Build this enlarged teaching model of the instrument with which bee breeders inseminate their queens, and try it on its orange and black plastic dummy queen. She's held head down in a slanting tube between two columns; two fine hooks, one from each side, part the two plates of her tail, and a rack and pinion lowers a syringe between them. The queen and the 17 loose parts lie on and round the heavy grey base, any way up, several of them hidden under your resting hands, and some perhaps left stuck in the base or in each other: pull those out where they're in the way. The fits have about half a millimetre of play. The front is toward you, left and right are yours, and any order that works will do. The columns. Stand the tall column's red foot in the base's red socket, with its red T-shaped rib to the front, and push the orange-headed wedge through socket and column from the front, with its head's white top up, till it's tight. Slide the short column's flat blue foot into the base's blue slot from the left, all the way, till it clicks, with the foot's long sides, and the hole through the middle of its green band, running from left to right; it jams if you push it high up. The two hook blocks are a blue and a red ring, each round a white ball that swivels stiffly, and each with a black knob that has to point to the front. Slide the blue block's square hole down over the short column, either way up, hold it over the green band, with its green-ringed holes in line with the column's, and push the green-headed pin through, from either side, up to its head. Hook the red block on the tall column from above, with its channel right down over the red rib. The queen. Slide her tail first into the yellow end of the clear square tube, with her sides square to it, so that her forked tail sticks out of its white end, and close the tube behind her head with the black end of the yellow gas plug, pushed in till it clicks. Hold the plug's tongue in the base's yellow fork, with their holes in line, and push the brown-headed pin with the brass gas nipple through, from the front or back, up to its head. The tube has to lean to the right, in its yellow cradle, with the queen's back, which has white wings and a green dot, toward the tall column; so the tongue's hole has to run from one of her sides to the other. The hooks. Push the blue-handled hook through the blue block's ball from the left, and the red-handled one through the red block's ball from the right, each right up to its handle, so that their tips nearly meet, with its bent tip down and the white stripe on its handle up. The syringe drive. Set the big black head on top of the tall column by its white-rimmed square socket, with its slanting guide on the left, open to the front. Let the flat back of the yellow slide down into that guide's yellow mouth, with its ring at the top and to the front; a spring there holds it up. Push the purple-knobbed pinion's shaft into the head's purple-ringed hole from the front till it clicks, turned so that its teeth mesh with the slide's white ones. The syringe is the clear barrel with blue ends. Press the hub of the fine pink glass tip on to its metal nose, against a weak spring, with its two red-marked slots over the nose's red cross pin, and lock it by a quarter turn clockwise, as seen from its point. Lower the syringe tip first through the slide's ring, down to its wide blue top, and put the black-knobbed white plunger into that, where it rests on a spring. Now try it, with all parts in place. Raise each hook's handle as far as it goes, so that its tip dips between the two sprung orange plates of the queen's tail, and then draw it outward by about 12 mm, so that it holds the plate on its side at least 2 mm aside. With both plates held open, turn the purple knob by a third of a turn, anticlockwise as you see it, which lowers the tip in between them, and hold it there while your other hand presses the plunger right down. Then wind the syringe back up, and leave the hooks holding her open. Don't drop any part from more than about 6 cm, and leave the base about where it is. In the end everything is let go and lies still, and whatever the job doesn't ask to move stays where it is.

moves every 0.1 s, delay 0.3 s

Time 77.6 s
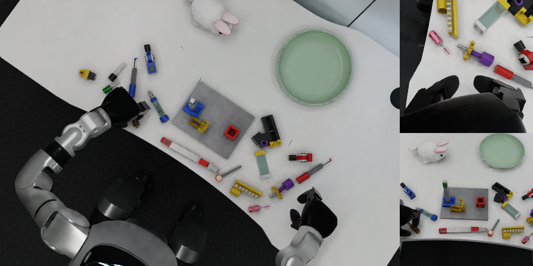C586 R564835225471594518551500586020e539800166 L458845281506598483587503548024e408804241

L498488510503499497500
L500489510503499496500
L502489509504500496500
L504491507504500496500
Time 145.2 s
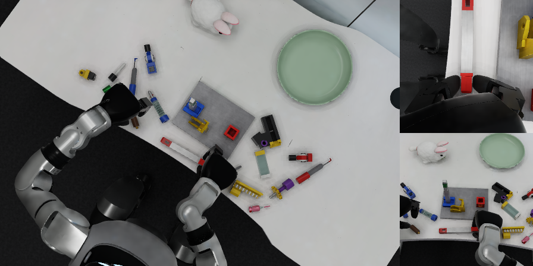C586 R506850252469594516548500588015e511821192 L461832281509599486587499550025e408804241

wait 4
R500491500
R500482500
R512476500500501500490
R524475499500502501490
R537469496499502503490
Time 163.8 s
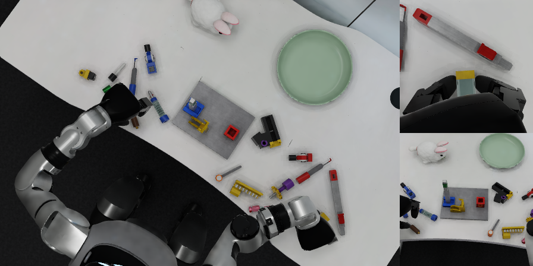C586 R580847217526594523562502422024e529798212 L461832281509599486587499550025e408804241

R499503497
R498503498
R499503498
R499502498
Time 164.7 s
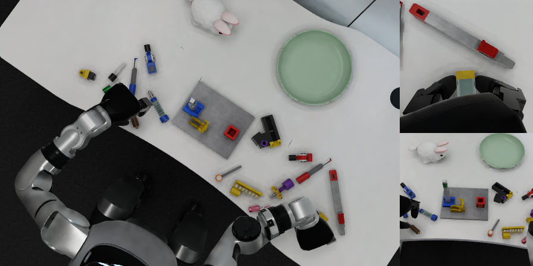C586 R580849216526594523562502422024e529798211 L461832281509599486587499550025e408804241

R499499501500500500509
R500499501500500500508
R501499500500500500507
R501499500500500500506
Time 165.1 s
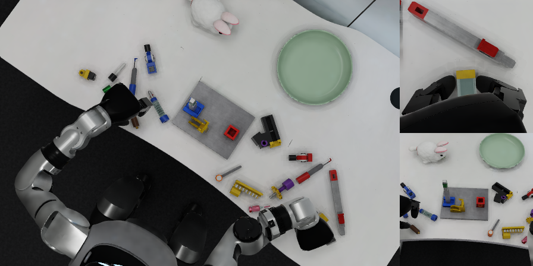C586 R580849216525594523562502422029e530798211 L461832281509599486587499550025e408804241

R500499501500500500506
R500499501500500500505
R500500500500500500505
R500500500500500500505
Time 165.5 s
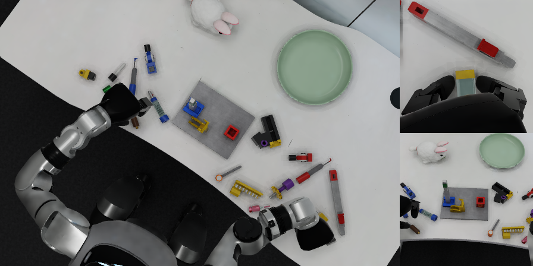C586 R580849216525594523562503422030e530798211 L461832281509599486587499550025e408804241

R500500500500500500505
R498492498500500500505
R496484496500500500505
R500476490498500497505
R506473485496501494505
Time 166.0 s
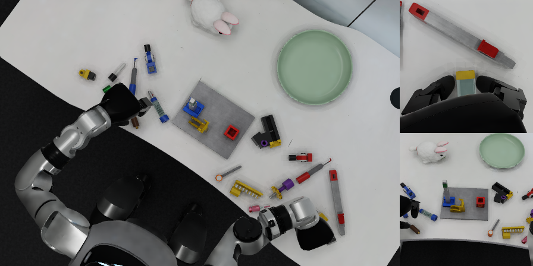C586 R580849217524594524562504422030e529798212 L461832281509599486587499550025e408804241

R524468478492500485505
R540463472488499477505
R550454469484496471505
R552446469481494467505
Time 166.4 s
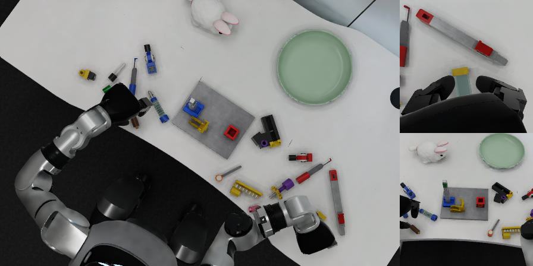C586 R581841213530593522562498421030e527800212 L461832281509599486587499550025e408804241

R548438473478492466505
R544432478477491465505
R537428485476490465505
R531428491475489466505
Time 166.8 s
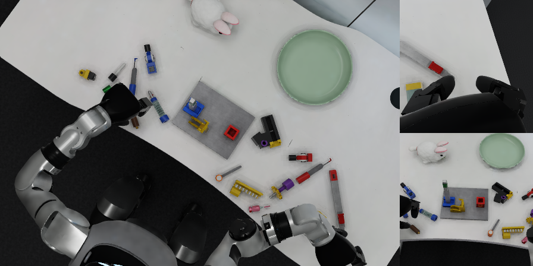C586 R599825202560580507559462428030e530801208 L461832281509599486587499550025e408804241

R523430501473487468505
R517432507472486469505
R509438516471484471505
R504442522470483472505
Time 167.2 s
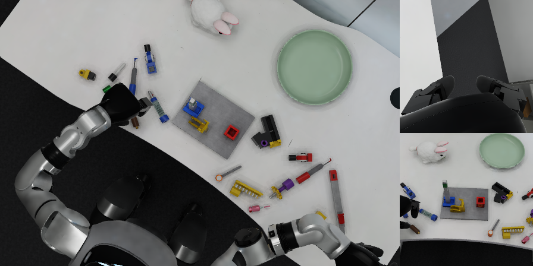C586 R611802198586551498544425451030e534802202 L461832281509599486587499550025e408804241

R497451530469482475505
R493458535469482476505
R488470540469481479505
R485479542468480481505
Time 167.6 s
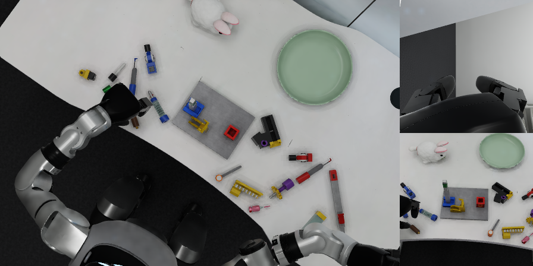C586 R614782204598521504521403488030e536803196 L461832281509599486587499550025e408804241

R481493543467479484505
R479502543467479485505
R477516540467478488505
R476524537467478491505
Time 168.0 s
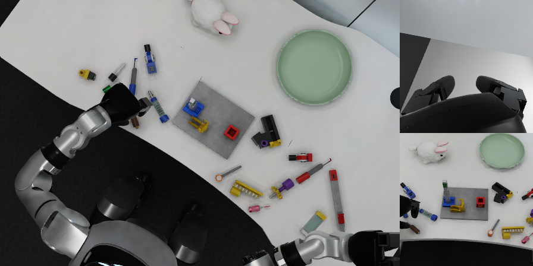C586 R610775218597503524496404528030e538804190 L461832281509599486587499550025e408804241

R475536530466478494505
R474542525467479496505
R474552515466479499505
R474557508467480501505
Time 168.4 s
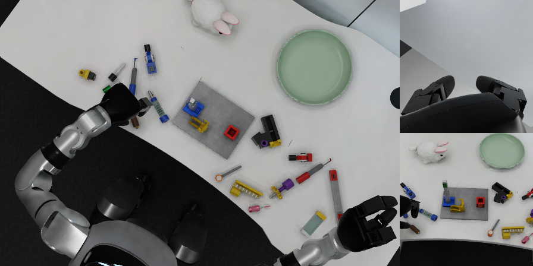C586 R601783232587508549473425560030e539804182 L461832281509599486587499550025e408804241

R473562495466481505505
R473564487467482507505
R473563475467484509505
R474561469468486510505
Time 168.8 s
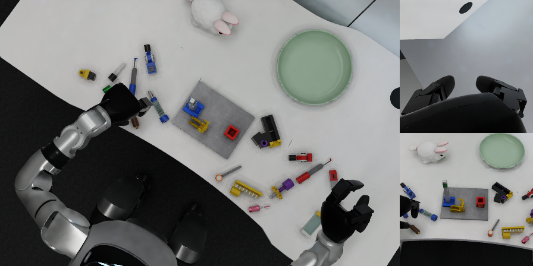C586 R591805236572534561455455578030e539803173 L461832281509599486587499550025e408804241

R475555460470488511505
R476548457473490511505e500483478
R481537458478493510505e500483481
R484528463483496510505
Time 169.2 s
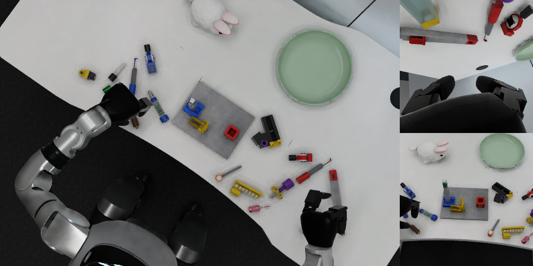C586 R580829226554566552443483580030e538800165 L461832281509599486587499550025e408804241

R488519470487499509505
R491513472489500507505
R497504483495501504505
R502498492499502501505
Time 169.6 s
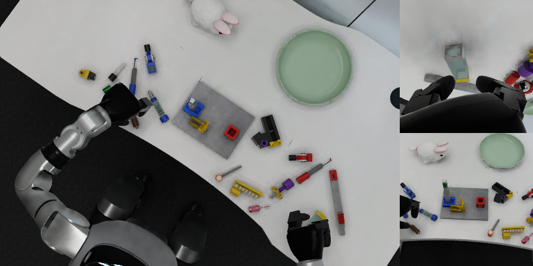C586 R573842212541584535437498577030e538796159 L461832281509599486587499550025e408804241

R504495498501502500505
R505494498502502500505
R505494498502502500505
R506494498502503499505
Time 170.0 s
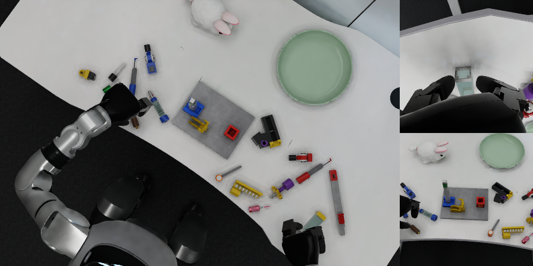C586 R571845208537588531436501577030e538795158 L461832281509599486587499550025e408804241

R506494499502503499505
R504496499501502499505
R502498500500501499505
R501499500500500500505
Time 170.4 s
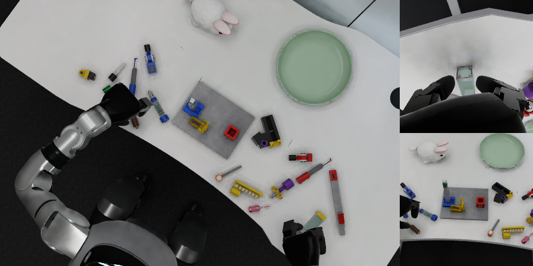C586 R571844207538587531437500577030e538794158 L461832281509599486587499550025e408804241

R501500500500500500505
R500500500500500500505
R500501500500500500505
R499500500500500500505
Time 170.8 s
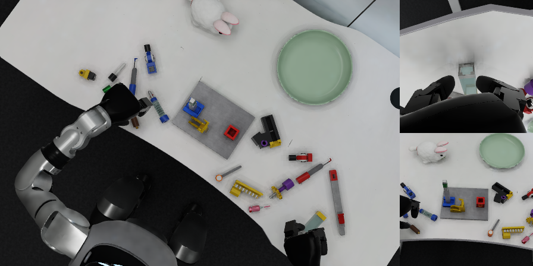C586 R572843208538587531437500578030e538794157 L461832281509599486587499550025e408804241

R500500500500500500505
R500500500500500500505
R501500500500500500505
R500500500500500500505
R500500500500500500505
R499500500500500500505
R499500500500500500505
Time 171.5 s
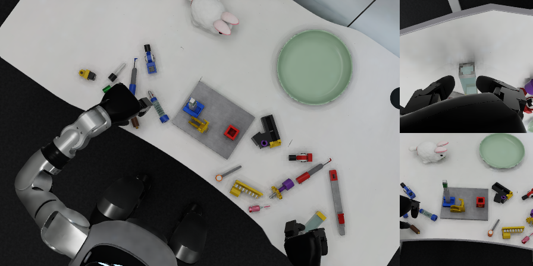C586 R572843208538587531438500578030e538794157 L461832281509599486587499550025e408804241

R500500500500500500505
R501500500500500500505
R501500500500500500505
R500500500500500500505
R499500500500500500505
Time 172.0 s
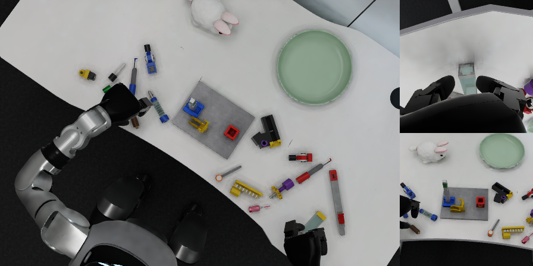C586 R572843208538587531437500578030e538794157 L461832281509599486587499550025e408804241

R499500500500500500505
R500500500500500500505
R501500500500500500505
R501500500500500500505
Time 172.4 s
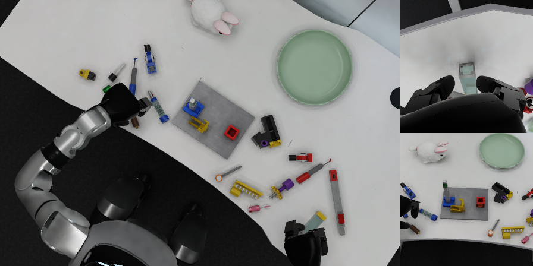C586 R572843207538587531437500578030e538794157 L461832281509599486587499550025e408804241

R500500500500500500505
R499500500500500500505
R499500500500500500505
R500500500500500500505
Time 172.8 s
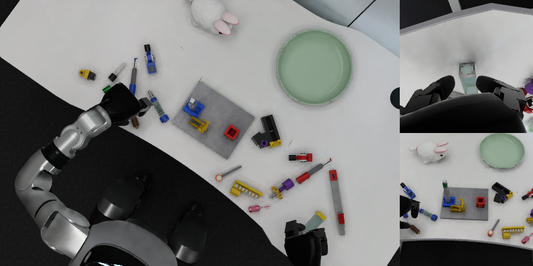C586 R572843207538587531438500578030e538794157 L461832281509599486587499550025e408804241

R501500500500500500505
R501500500500500500505
R499501501500495500520
R497502502500490500520
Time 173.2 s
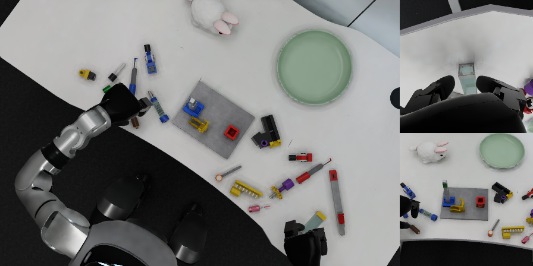C586 R572843208538587531437500578030e538794158 L461832281509599486587499550025e408804241

R499507502499491500516
R502512500498495500511
R502510499498498500508
R501510499497499500507
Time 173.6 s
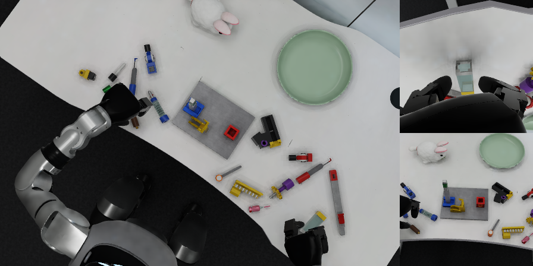C586 R572843209536586536432498573041e539795159 L461832281509599486587499550025e408804241

R501509500498500500506
R502509501499500500506e504499508
R502509501499499500506e504498508
R502509502500500500505
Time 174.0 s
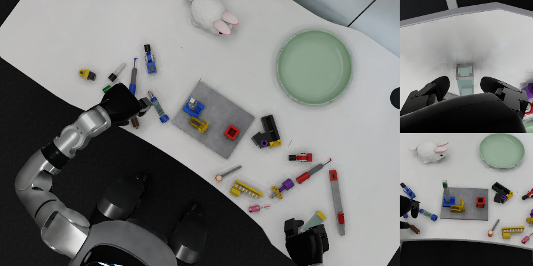C586 R573846210535587535431499572044e539796162 L461832281509599486587499550025e408804241

R501510501499500501505
R500507500499500501505
R500504499499499500505
R499503498499499500505
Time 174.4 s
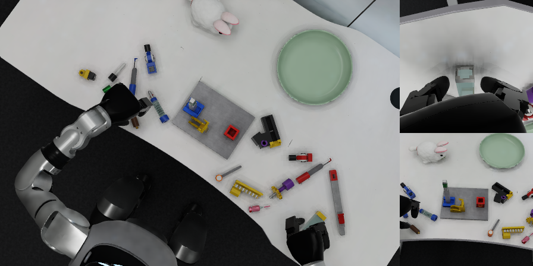C586 R574848211536587535431499572045e540796165 L461832281509599486587499550025e408804241

R499503499499499500505
R499502500499499500505
R499502500499499500505
R499501500499500500505
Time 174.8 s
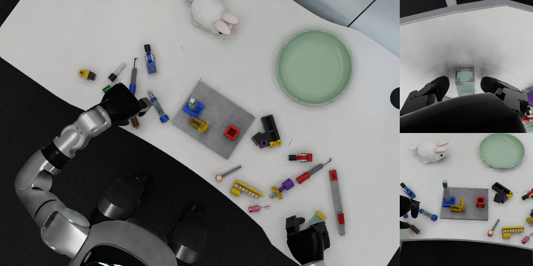C586 R574849210535587535431499572045e540797166 L461832281509599486587499550025e408804241

R500501500500500500460
R500501500500500500460
R500500500500500500465
R500500500500500500479
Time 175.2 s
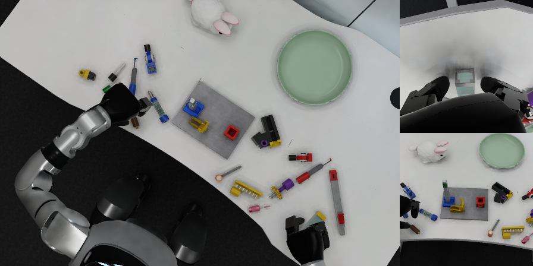C586 R574849211535587535431500572038e540797166 L461832281509599486587499550025e408804241

R500500500500500500479
R500500500500500500479
hold
hold
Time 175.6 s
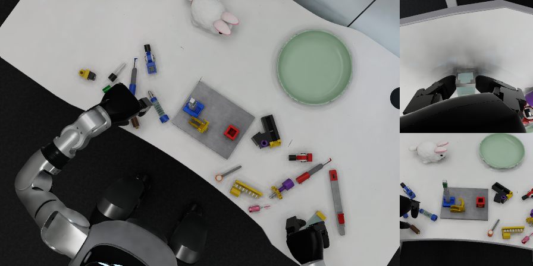C586 R574849211535587535431499572024e541796165 L461832281509599486587499550025e409804241

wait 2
R500492500 L496486525507489498496
R500483500 L493472550514478496500
R499461501 L486461565518468493500
R499442503 L480458565518465491500
R497456506 L473457559516463490500
R495478509503500502490 L469455554515463488500
R498494506503500501490 L465456546513463486500
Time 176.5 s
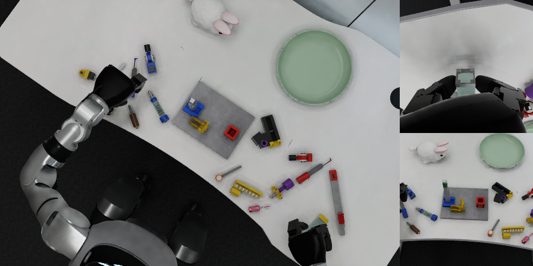C586 R575839208537587532431503572024e541791162 L458821299518598507567483572025e412803245

R500496503 L462458541512463485500
R501496501 L460462533510463484500
R501497501 L459465527509463483500
R501497501 L459471519507464481500
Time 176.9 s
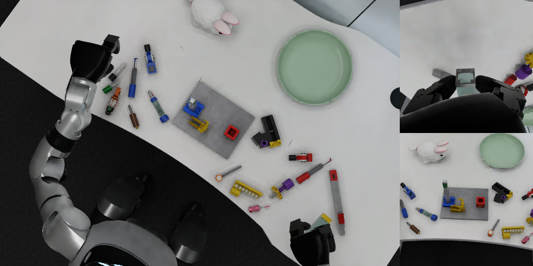C586 R574834210535587534430501572024e542786160 L448805317525592532527462588025e417801250

R501498501 L460475514505465480500
R500499501 L463486508503465479500
L466494504502466479500
L471516498498466480500
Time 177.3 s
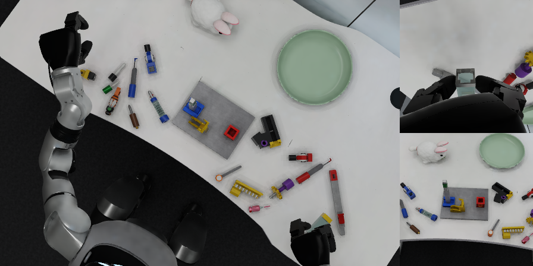C586 R574833210535587534430500572024e541786160 L434794325528582550478454586025e423799254

L475531495495465482500
L486550486488466486500
L494560479484468489500
L505562469480473495500
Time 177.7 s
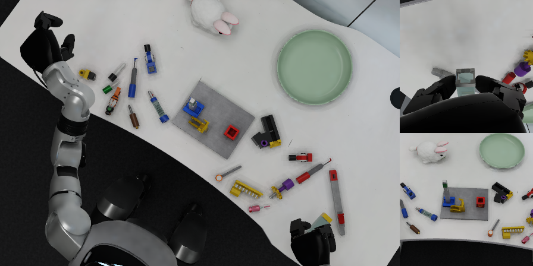C586 R574833211535587535430500572024e541786160 L424799325526576560434469568025e431799256

L514559464477478498500
L523551459475484504500
L529545455474488507500e538499490
L532536453474494510500
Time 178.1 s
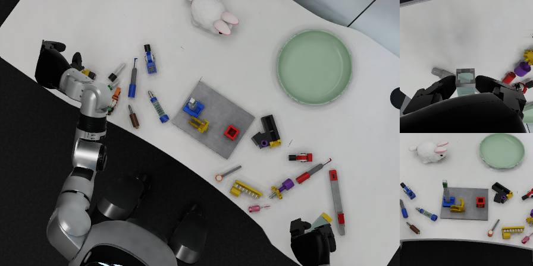C586 R574833211536587535430500572024e541786160 L425823314518586547411494545025e443801254

L531528452475498512500
L525517458479502514500
L523510463482505514500
L511500481490505511500
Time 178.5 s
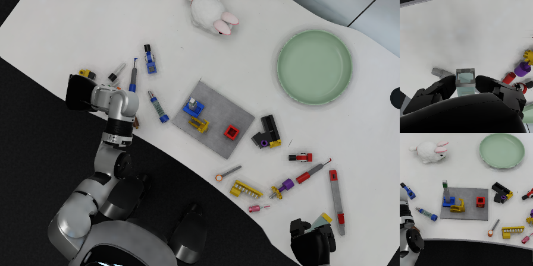C586 R574833210536587535430500572024e541786160 L438841296511598516407505536025e455802250

L504494496497504508500
L499491506502503506500
L501490508504503504500
L503491509504504502500
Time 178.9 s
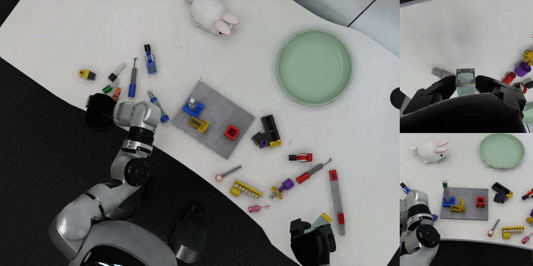C586 R574833210536587535430500572024e541786160 L443846285503600496407504537025e463800247

L502490509504504503500
L501491507503503504500
L501495504502502502500
L502498502
